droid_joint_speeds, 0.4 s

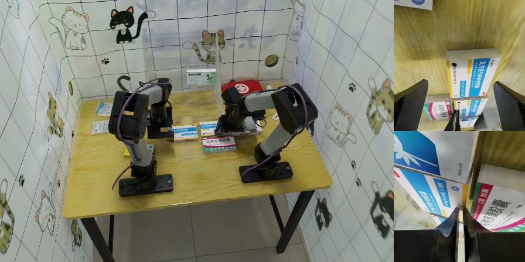R joints 25 72 29 -27 -5 114, 211 -80 30, 27 21 -94, -96 -1 -28, 5. L joints -20 77 46 -53 -2 -110, 216 123 61, 11 1 -99, 99 0 11, 87. Camera -692 134 1069, 66 -9 -74, -13 -99 0

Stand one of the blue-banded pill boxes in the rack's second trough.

[0.05, -0.10, -0.06, -0.04, 0.02, 0.06, 0.95, 0.00, -0.01, -0.01, 0.01, 0.01, -0.01, 0.00]
